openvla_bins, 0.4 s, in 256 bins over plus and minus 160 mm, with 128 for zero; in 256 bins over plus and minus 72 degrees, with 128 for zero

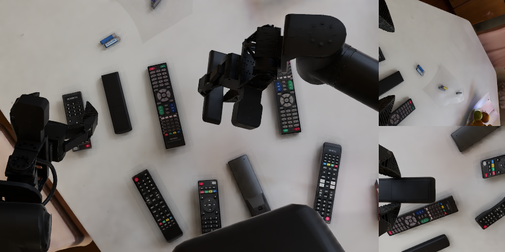R 57 -68 1134, -33 25 91, -93 -23 -27, 41. L -248 -64 1020, 9 -64 77, 98 18 3, 95. Camera 1224, 0 -17 -99

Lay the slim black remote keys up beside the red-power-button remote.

113 132 76 94 95 159 0 172 142 108 129 139 170 255
